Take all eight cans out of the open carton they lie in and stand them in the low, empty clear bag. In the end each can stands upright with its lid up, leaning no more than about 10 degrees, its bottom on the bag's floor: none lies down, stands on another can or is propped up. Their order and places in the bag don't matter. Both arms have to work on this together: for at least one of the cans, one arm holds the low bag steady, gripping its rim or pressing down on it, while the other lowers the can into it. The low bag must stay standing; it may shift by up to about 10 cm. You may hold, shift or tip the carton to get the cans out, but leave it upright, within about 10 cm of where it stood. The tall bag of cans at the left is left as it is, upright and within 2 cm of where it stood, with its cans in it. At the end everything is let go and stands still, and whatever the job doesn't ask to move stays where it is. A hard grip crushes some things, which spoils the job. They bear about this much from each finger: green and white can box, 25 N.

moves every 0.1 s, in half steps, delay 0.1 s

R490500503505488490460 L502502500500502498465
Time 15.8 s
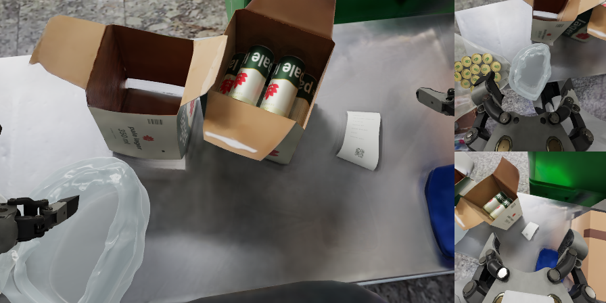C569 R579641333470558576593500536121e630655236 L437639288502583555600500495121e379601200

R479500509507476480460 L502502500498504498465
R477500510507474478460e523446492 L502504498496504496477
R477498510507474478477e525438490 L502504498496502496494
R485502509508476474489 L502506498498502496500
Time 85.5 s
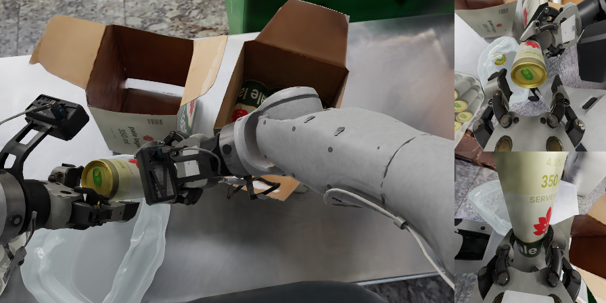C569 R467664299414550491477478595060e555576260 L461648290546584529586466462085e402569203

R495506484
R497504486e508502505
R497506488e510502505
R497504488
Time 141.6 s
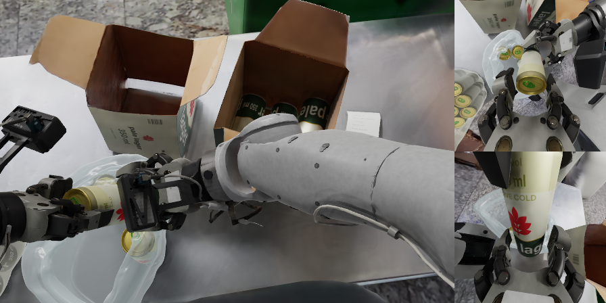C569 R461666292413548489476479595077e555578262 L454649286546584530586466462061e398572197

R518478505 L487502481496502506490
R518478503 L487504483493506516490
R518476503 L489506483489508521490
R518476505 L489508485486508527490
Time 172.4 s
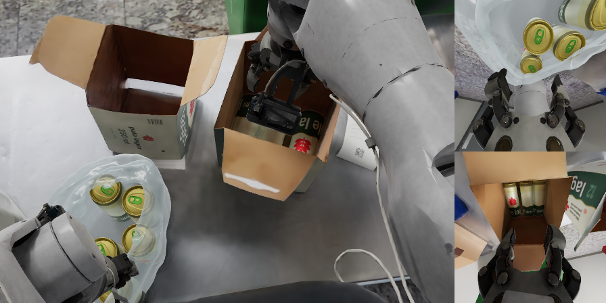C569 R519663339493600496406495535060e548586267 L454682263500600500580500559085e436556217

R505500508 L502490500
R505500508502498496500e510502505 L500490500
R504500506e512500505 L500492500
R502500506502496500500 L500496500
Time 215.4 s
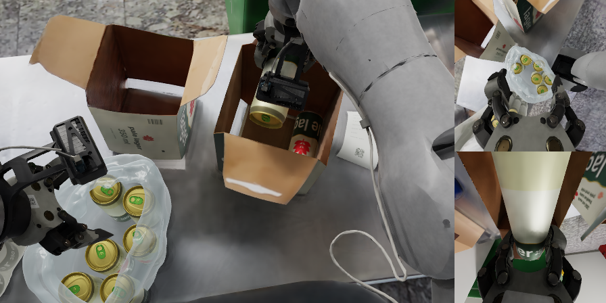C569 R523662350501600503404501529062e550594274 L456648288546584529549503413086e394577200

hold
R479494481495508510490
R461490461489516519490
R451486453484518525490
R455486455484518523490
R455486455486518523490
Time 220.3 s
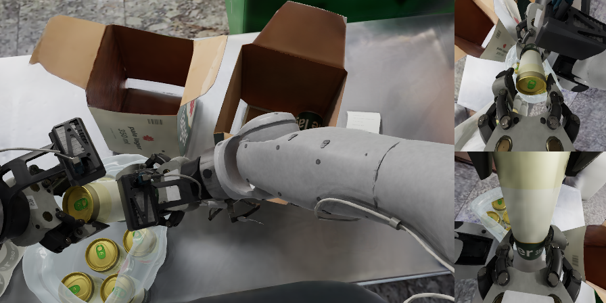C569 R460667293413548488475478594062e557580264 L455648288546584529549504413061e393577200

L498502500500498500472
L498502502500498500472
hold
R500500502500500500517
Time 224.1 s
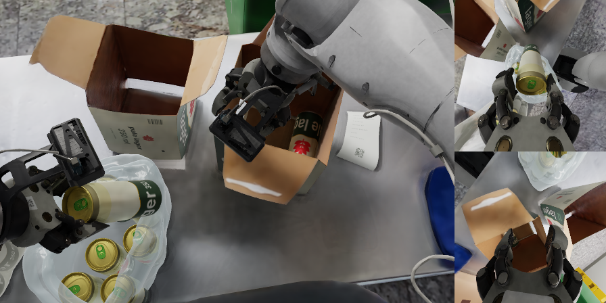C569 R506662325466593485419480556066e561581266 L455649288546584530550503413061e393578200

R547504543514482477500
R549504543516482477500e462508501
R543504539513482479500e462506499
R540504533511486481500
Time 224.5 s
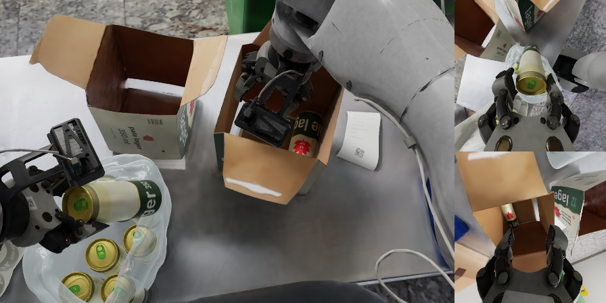C569 R515662332481598491411487544066e557583267 L455649288546584530550503413061e393578200

R530502528509488487500
R515500515505494492500
R511502511504494494500
R515502511505492492500
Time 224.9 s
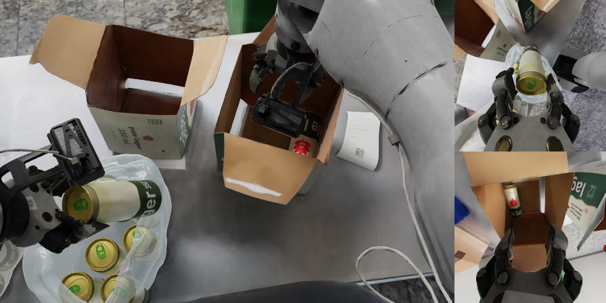C569 R521663337491599496407493536066e553584268 L455649288546584530550503413061e393578200

R517502513505494492500
R511500511502496494500
R508500507502496496500
R508500507502496496500
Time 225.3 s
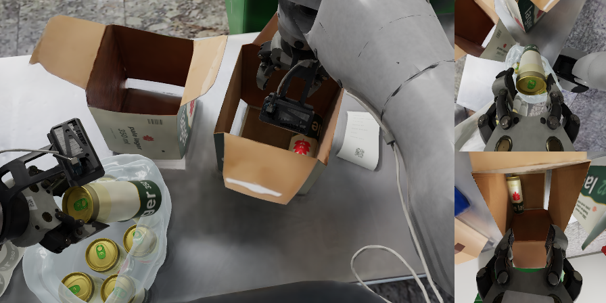C569 R524663340496600498405497532066e552585268 L455649288546584530550503413061e393578200

R509500509502496496500
R509500509502496496500
R506502504
hold
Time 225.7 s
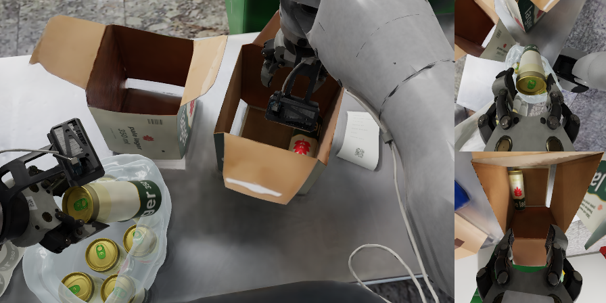C569 R526663342499600500405499530066e552585268 L455649288546584530550503413061e393577200

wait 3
L490502495496500506490
L479504491491500511490
L475502490491498513490
L477502490491498513490
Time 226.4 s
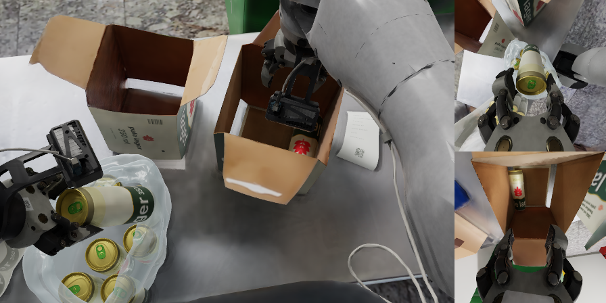C569 R526663342499600500405499530066e552586268 L452649286541587526550502413061e394576200

L477504490491500515490
L475504490491498515490
L477504488491498513490
L475506488491498513490
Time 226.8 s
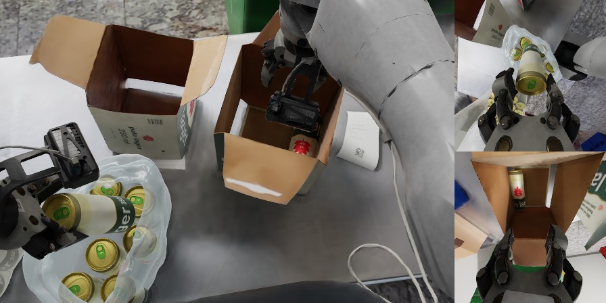C569 R526663342499600500405499530066e552586268 L447650284530593520550502414061e399572201

L475504490491498513490
L475504490489498513490
L475506490489498515490
L475506488491498515490
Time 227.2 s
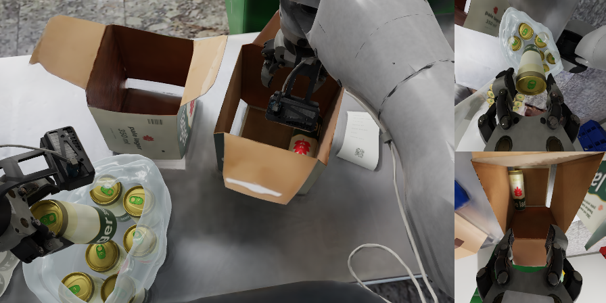C569 R526663342499600500405499530066e552586268 L442650282521597513552501414061e403568202

L475506488491500513490
L475506488489500513490
L475506488489498515490
L475506488489498515490
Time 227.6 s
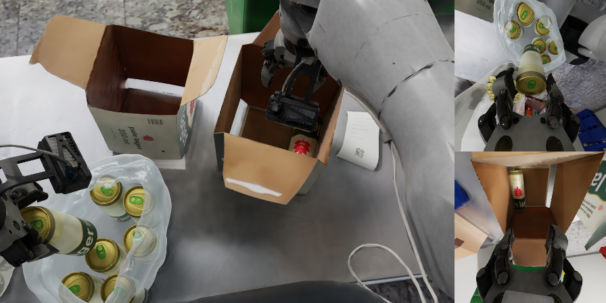C569 R526663342499600500405499530066e552586268 L437651279512599508552500414061e406566203

L477508490491502513490e503500512
L479510491493504512490e495504512
L484514493493508508490
L486518495496512506490
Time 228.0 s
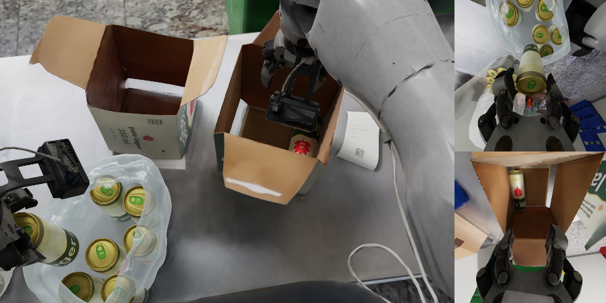C569 R526663342499600500405499530066e552586268 L433652277503600502550500413061e407565205

L490522495498518504490
L496526496498522502490
L500528496498526502490
L500530496498526500490e461534517
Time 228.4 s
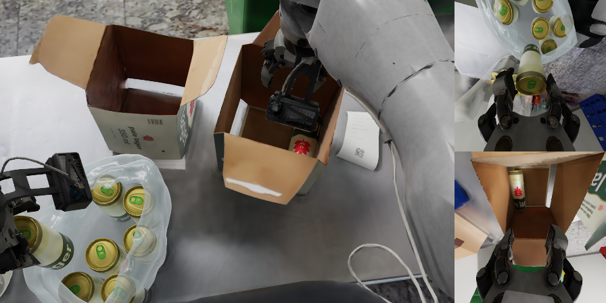C569 R526663342499600500405499530066e552586268 L431657277500600500534501406061e403568208

L502530496498526500490e457538517
L502530496498526498490
L502530498498528500490
L502530498498526500490
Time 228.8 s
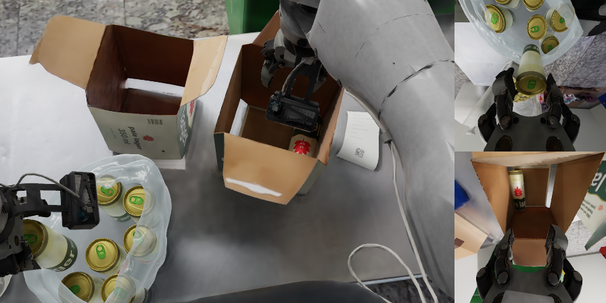C569 R526663342499600500405499530066e552586268 L431661277500600500518500402061e398574210

L502530496498526500490
L502530496498526498490e467542512
L502530496500526498490e467544512
L502530496500526500490
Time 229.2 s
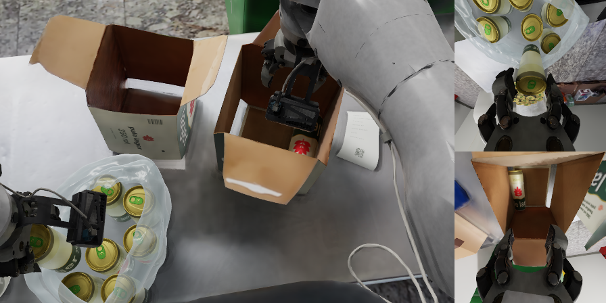C569 R526663342499600500405499530066e552586268 L431668277500600500496500400061e392581214

L502528496498528500490
L502530496500524502490
L502520496498516498490
L500518496496518498490e594396502
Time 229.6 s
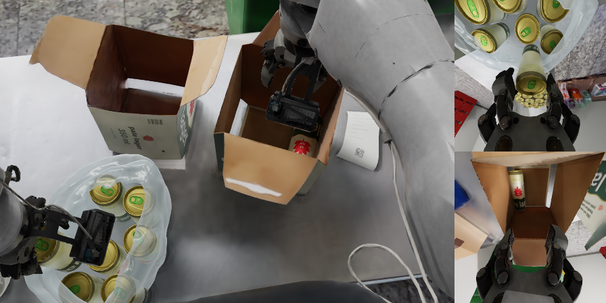C569 R526663342499600500405499530066e552586268 L433672277500600501481501402061e391583215

L484518499498522504490e574426505
L482526497498520504490e533472510
L490528495498512502490
L498530496498506500490
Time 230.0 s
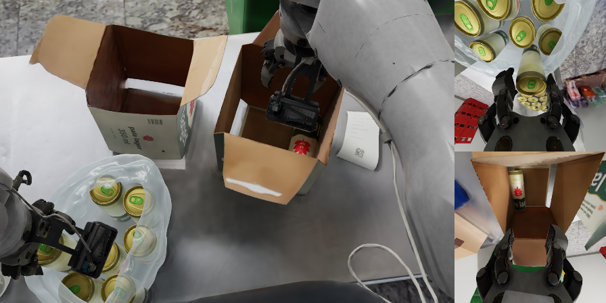C569 R526663342499600500405499530066e552586268 L431676277500600500468500405061e401573217

L502530496
L502530496e527484518
L500530498e535478520
L492528495
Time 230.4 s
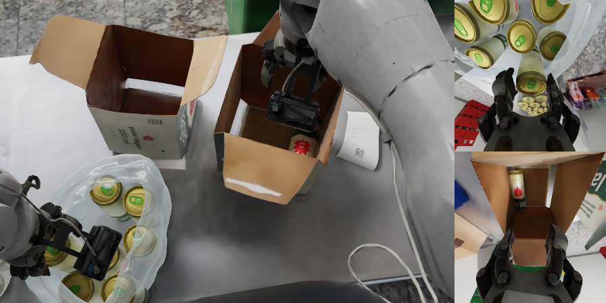C569 R526663342499600500405499530066e552586268 L432682277501600500467500406061e402573220

L494528496
L498530496e521492519
L498530496e529488522
L494530494
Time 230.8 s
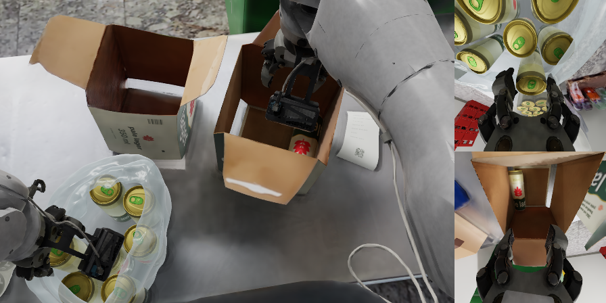C569 R526663342499600500405499530066e552586268 L432687277501600500467500406061e406571224

L496530494
L498530494
L496530494e518500523
L496526494e523496522
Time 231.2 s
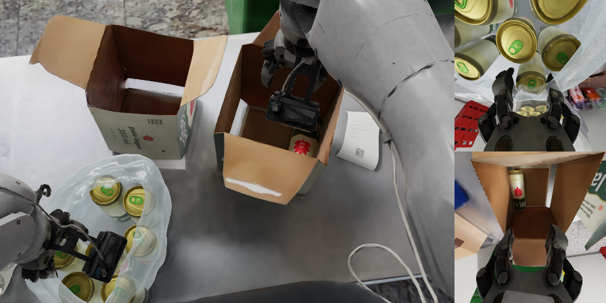C569 R526663342499600500405499530066e552586268 L432692277501600500467500406061e408572228

L494520494
L498514496
L498508498
L498504498500502502514
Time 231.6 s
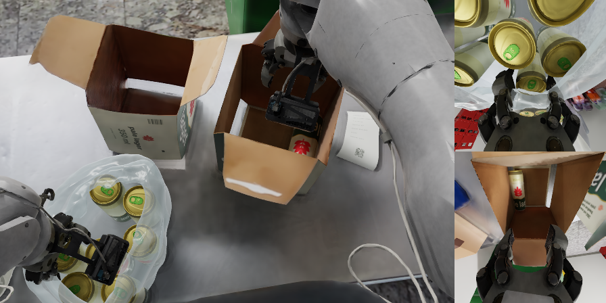C569 R526663342499600500405499530066e552586268 L432695277501600499467499406061e410572230

L498504500500502502508e510496503
L498504498500500500506
L496504496
hold
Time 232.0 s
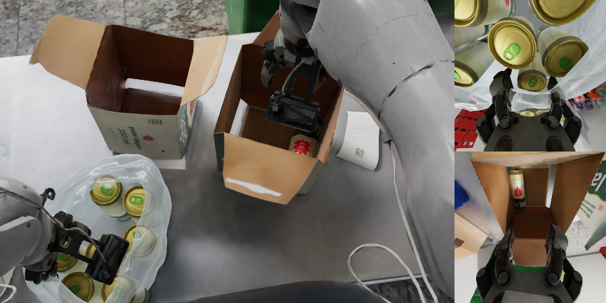C569 R526663342499600500405499530066e552586268 L431695277500600499466499406069e411571230

hold
L500490500
L500480498
L500472500
L502472500e519480483
